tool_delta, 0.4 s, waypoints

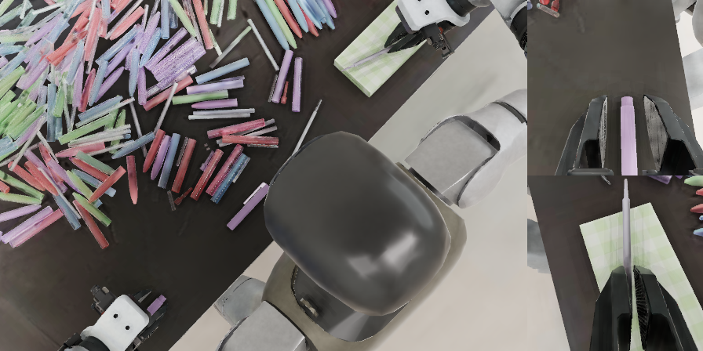R 182 1011 350, -65 69 -32, -44 1 90, 5. L -146 1027 -5, 52 64 56, 73 0 -68, 25. Camera 1057, 0 99 16, 100 0 0

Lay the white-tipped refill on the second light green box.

R493505491498500502495 L498500499499500500501
